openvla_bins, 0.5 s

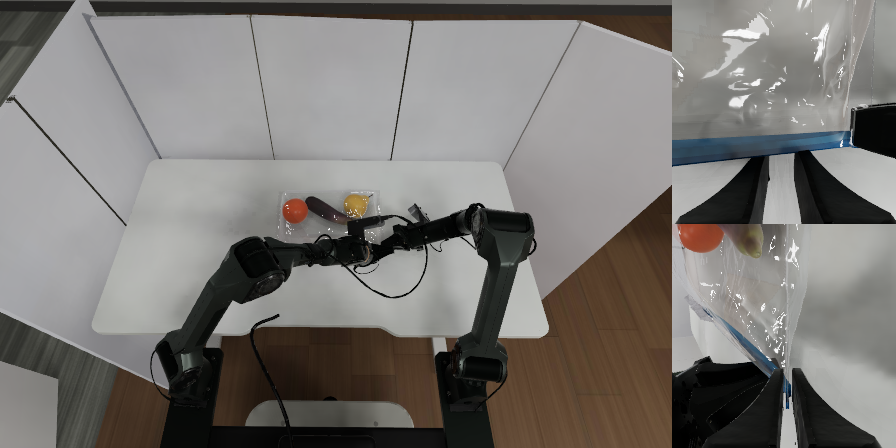R 142 58 1075, -84 28 47, 55 35 76, 4. L 90 90 1076, 26 13 96, 96 -18 -23, 16. Camera 979, 0 -54 -84

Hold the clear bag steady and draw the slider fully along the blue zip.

126 128 128 128 128 128 0 72 130 127 128 123 131 31
